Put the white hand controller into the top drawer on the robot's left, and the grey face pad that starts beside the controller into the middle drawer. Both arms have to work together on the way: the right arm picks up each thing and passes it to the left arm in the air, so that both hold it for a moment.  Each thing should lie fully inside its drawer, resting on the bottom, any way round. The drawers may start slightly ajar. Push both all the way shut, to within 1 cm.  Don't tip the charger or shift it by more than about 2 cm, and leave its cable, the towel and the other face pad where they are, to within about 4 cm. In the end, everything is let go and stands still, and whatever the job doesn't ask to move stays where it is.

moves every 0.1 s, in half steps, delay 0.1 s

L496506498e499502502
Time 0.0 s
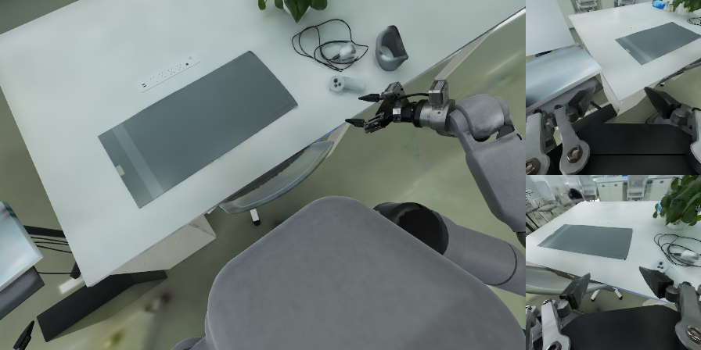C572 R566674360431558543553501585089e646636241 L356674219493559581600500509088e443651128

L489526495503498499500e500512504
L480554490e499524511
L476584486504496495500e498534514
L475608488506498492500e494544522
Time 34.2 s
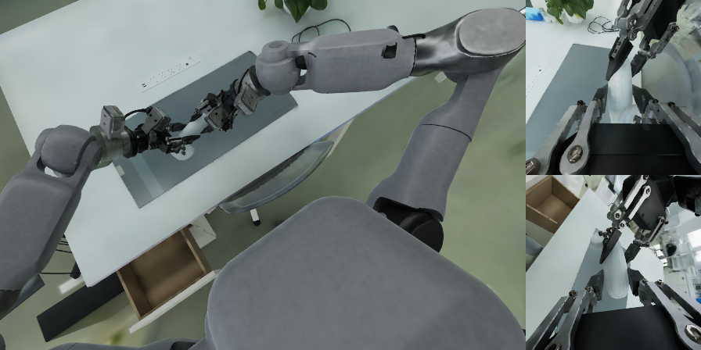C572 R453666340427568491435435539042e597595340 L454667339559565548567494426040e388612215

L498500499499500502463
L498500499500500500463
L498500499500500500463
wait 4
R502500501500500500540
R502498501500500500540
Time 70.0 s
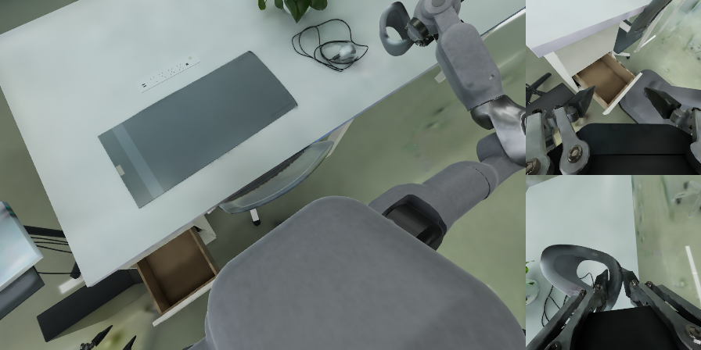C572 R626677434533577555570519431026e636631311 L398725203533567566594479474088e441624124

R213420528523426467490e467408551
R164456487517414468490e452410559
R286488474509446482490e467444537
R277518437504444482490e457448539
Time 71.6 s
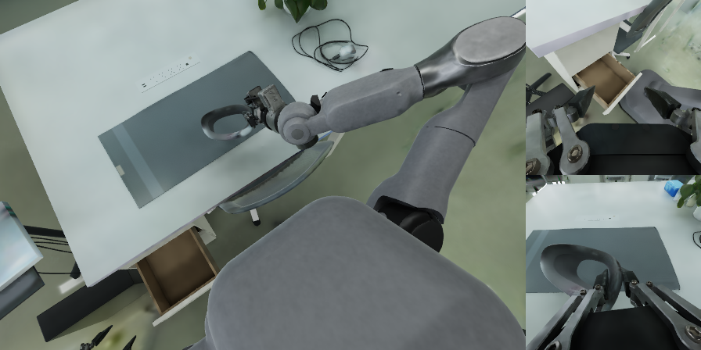C572 R486690369454570555574496567026e603598338 L398725203533567566594479474088e441624124

hold
hold
L497500505499502502500e497500501
L489498523498506504500e480500508
L479494548497514507500e457498519
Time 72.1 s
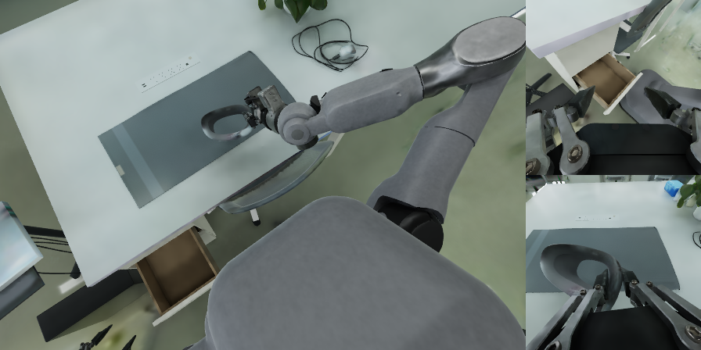C572 R486690369454570555574496567026e602598338 L397725204533567566594480473088e439624125

L469490574495522511500e433498532
L466484599496530513500e415498548
L469480625496536518500e402498564
L475476648497540521500e396496578
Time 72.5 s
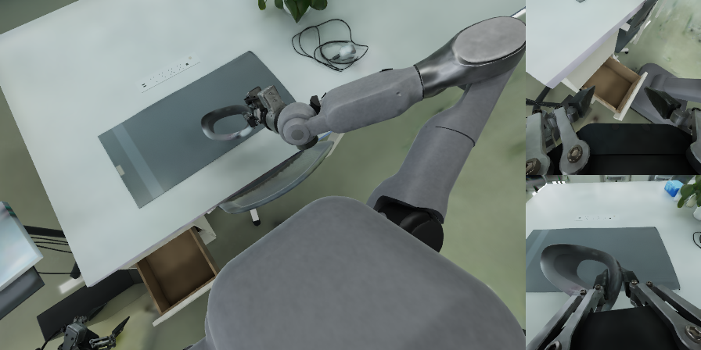C572 R486690369454570555574496567026e602598338 L391723220538572558590486458088e426623133

L489472670499542521500e391498596
L506468690499546524500e393500615
L529464703503548526500e400502629
L557458714508548526500e410504641
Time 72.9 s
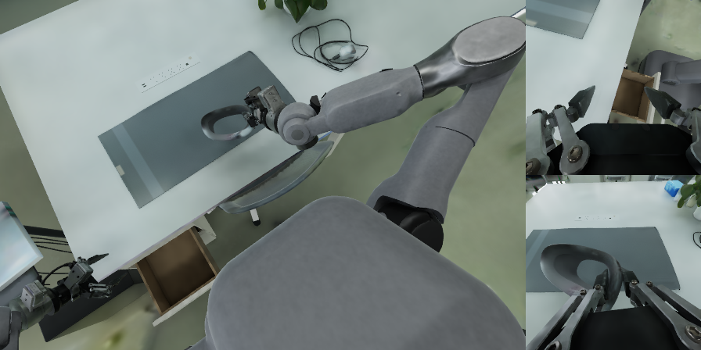C572 R486690369454570555574496567026e602598338 L390718256541580544574499433088e405623153

L581452714510548525500e424502652
L607444711515546525500e439504659
L630440700518544522500e457506659
L651440680518544518500e473508656
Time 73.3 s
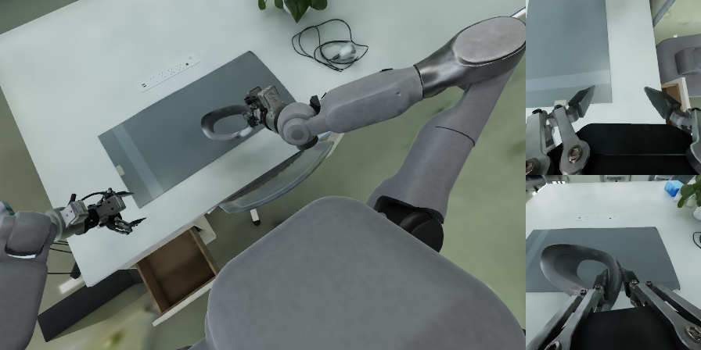C572 R486690369454570555574496567026e602598338 L408708299540584538547517413088e390624184

L661440658520540514500e488508650
L662440634521534512500e501508636
L656442609520530510500e511508621
L645446586519528507500e516508605
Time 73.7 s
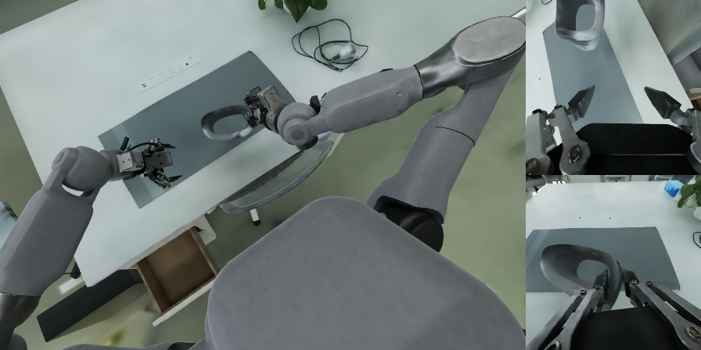C572 R486690369454570555574496567026e602598338 L440696330542583538520533408088e388625213

L619456562516522503500e517506584
L589466541510514503500e516504559
L549480522505508503500e509502536
L520492510e505502513
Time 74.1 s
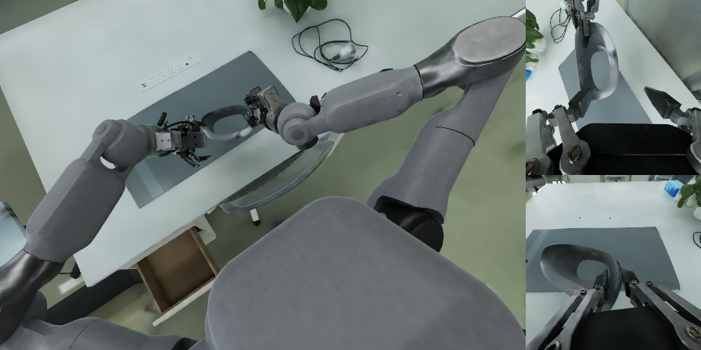C572 R486690369454570555574496567026e602598338 L462688341545580540506542410088e390626229

hold
hold
L496500500
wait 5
L505508504500498500491
L509518509500498500491
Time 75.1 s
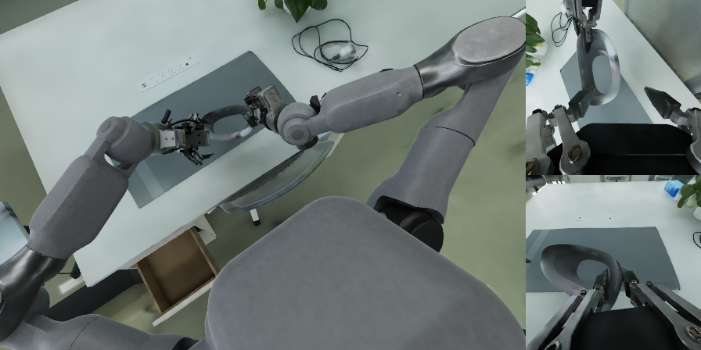C572 R486690369454570555574496567026e602598338 L463687342545580540505543410087e391627231

L520534514500500500484
L524544518498500499489
L526550519498500499484e511498532
L522546519498500499489e512492530
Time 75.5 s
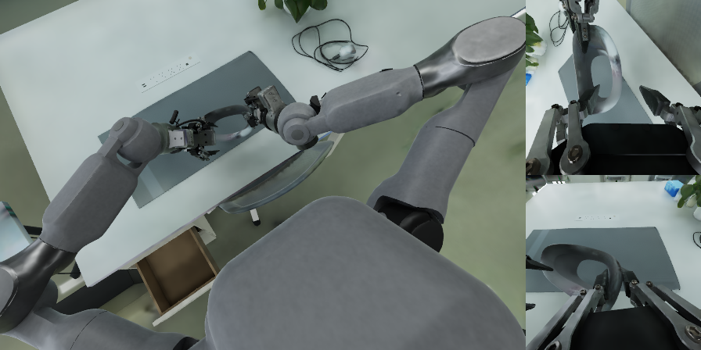C572 R486690369454570555574496567026e602598338 L467694345545579541505543410071e392629234

L513532511499500502493
L512522512500500500490
L513522511500500500491
L514526509498500499494e507492519
